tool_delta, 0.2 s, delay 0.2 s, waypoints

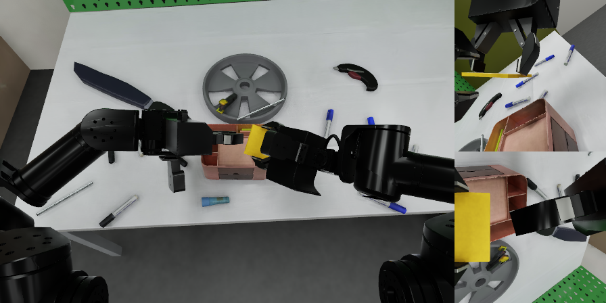R 55 666 364, -61 57 55, 31 -46 83, 73. L -9 636 364, 89 40 21, -45 70 55, 35. Camera 857, -4 89 46, 100 4 0

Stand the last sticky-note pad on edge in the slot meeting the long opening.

R500499500500501500460 L502497528501500499499
